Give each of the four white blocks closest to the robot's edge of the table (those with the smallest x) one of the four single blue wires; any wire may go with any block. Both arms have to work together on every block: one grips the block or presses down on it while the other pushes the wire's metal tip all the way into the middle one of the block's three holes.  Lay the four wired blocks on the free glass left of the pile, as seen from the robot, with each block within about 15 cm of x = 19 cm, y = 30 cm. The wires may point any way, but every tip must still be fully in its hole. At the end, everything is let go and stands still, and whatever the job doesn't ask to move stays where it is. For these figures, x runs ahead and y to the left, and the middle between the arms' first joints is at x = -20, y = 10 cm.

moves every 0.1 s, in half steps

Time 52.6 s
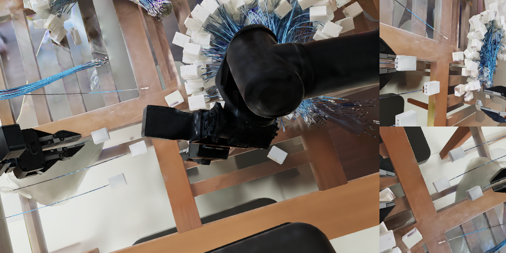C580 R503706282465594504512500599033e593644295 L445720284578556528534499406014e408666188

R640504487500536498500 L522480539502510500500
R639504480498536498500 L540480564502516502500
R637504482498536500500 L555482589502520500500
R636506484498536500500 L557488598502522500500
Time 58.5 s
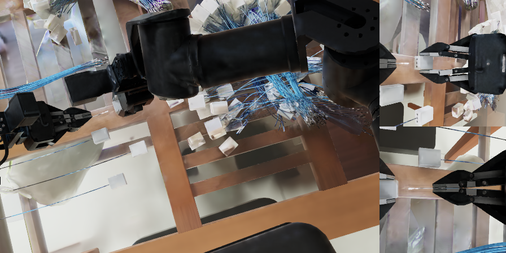C580 R465724304468594488465500594024e555638298 L448723297577558528535499406001e413670199

Re501512496 L505494505
Re501512496 L505494505
R499500496 L503494505
L503494505
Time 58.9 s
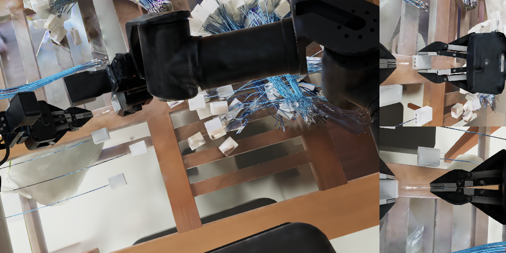C580 R465724304468594488465500594024e555639297 L449723298577558528535499406001e413670199

L502496502
L500496502
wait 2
L503498503
L509498504
L509498504
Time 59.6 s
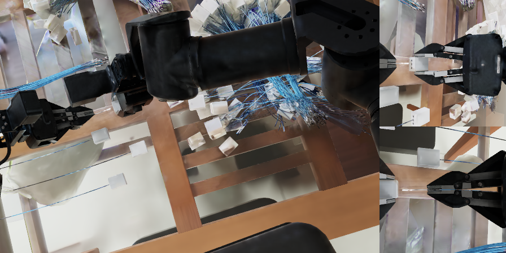C580 R465724304468594488465500594024e555639297 L450722298577558528535500406001e413670199

L508500502
hold
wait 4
L502502498
L504502499
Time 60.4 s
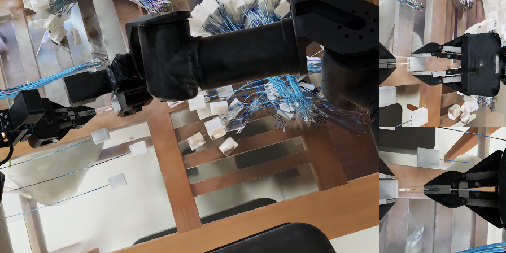C580 R465724304468594488465500594024e555639297 L450722299577558528535500406001e413671200

L504502501
L504502501
L504500501
L504500501
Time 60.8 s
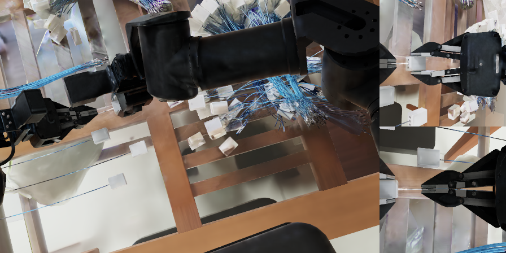C580 R465724304468594488465500594024e555639297 L451722299577558528535500406001e413671200

L506500501
L510500502
L511500504
L511500504
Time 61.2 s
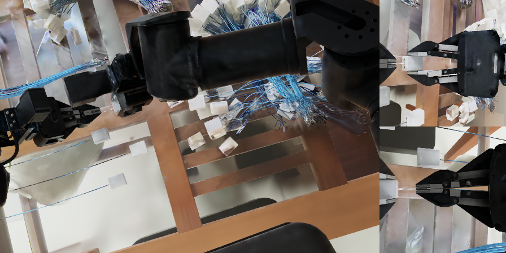C580 R465724304468594488465500594024e555639297 L453722299577558528535500406001e414671200

L511500504
L509500504
L509500504
L506500501
